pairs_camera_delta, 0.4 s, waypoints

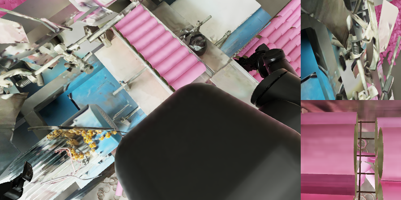R 479 -169 1072, -9 8 99, 69 72 0, 49. L -456 214 612, -23 -67 71, 95 -30 3, 107. Camera 1094, 0 -18 -98

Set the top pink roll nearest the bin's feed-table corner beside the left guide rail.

R: position x=+1 y=-4 z=-24 grip=-8
